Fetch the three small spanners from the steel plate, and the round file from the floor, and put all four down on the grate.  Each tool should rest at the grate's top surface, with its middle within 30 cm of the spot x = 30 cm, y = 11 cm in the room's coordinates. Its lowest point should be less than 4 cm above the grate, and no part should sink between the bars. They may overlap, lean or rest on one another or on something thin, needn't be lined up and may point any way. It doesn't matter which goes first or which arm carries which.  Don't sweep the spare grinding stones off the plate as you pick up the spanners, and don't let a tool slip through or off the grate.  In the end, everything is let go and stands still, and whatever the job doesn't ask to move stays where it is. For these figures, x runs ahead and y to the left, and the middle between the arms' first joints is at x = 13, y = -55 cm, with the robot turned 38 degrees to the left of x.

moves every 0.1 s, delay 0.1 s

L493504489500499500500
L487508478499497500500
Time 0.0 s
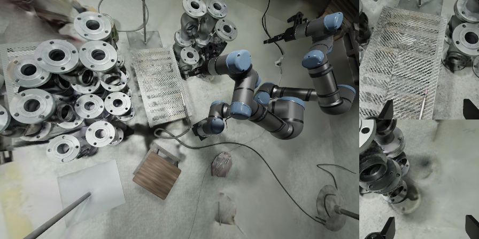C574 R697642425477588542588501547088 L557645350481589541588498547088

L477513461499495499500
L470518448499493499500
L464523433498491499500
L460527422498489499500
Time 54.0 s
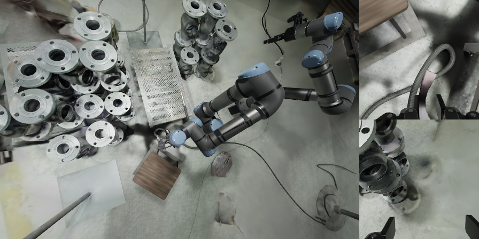C574 R697642425477588542588501547088 L529717255500600500454500589025

L484498611500513500490
L488497612500513500490
L491497613500512500490
L493497613500511500490
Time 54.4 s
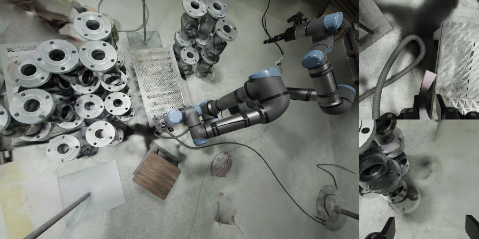C574 R697642425477588542588501547088 L525717282500600500464500593025

L495504611500510500490
L496510609500509500490
L497525595500507500490
L497538582500504500490
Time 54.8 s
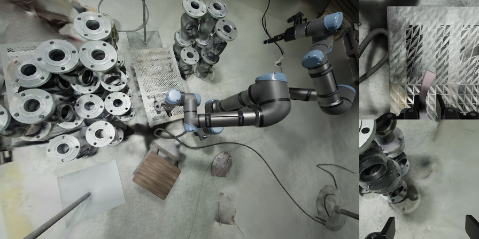C574 R697642425477588542588501547088 L524718309500600500473500596025

L498547560
L499552542
L500549526
L501544515
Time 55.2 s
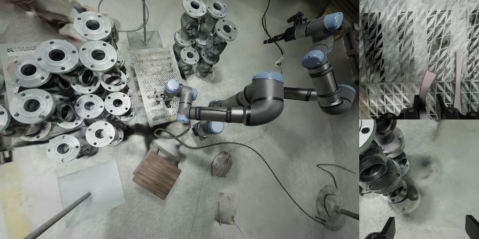C574 R697642425477588542588501547088 L524727325500600500475500597025

L501534508
L500526504
L500518502
L500514501
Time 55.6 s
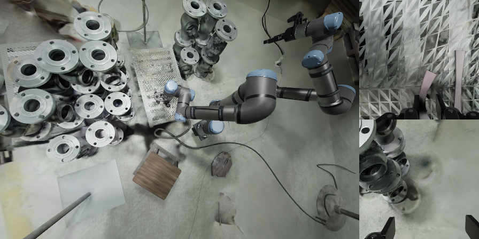C574 R697642425477588542588501547088 L524736328500600500475500597025

L500509501500500500514
L500506501500500500513
L500503501500500500513
L500502501500500500513
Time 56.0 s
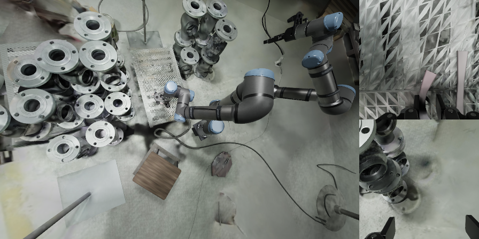C574 R697642425477588542588501547088 L524739328500600500475500597028

L500501500500500500506
hold
hold
hold
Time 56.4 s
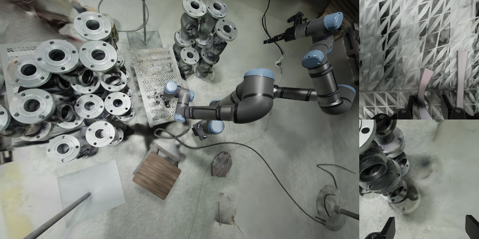C574 R697642425477588542588501547088 L524739328500600500475500597038

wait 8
L500491499
L500481498
L500467491
L499455484
L500450466500498500500
L501447449500497500500
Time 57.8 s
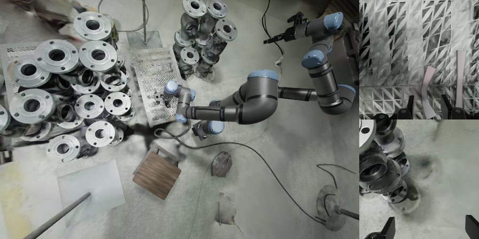C574 R697642425477588542588501547088 L524733326500600500475500597038

L503454427500494500500
L505462411500493500500
L507472399500491500500
L510482391500490500500
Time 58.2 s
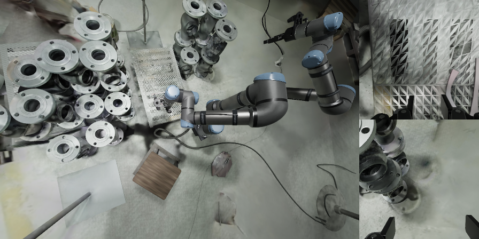C574 R697642425477588542588501547088 L524721310500600500471500596038

L513489387500489500500
L515493385500488500500
L518496385500488500500
L521497385500487500500
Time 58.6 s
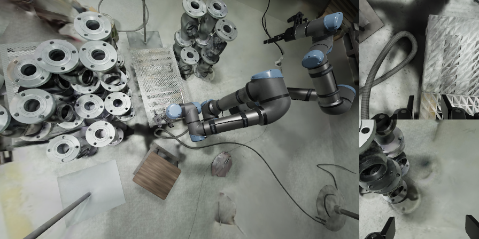C574 R697642425477588542588501547088 L526718283500600500463500593038

L526498386500486500500
L530499387500486500500
L536499388500485500500
L541500390499485500500
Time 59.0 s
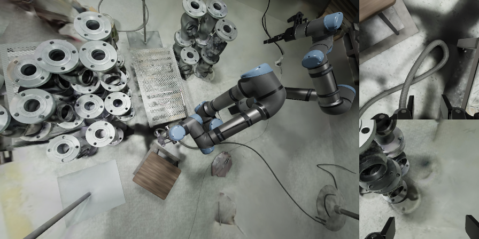C574 R697642425477588542588501547088 L531717255500600501452500588038

L547500393499484500495
L552500395499484500495
L558500397500484500494
L562499399500483500490
